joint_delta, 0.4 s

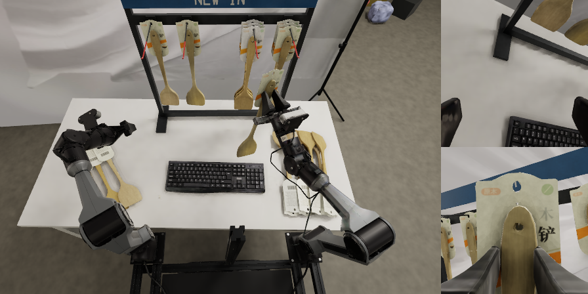R joints 18 74 -52 11 -37 -1, 372 -131 462, 88 33 34, 40 -90 -16, 27. L joints 33 78 -73 -39 66 26, 340 379 299, 65 -24 -72, 13 -89 43, 99. Camera -146 24 1016, 51 0 -86, 0 -100 0

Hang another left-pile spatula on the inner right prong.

R499498487647469279473 L518590416635498420501
